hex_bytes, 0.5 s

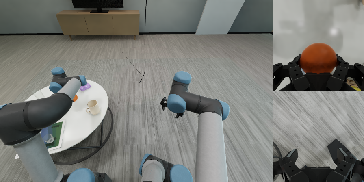R 216 630 419, 1 100 -1, 76 -1 -65, 85. L -558 790 681, 1 100 -1, 14 -1 -99, 66. Camera 881, 0 72 70, 100 0 0

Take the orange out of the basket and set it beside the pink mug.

800800800800800800001B8076F8A98037F8A6FAFD
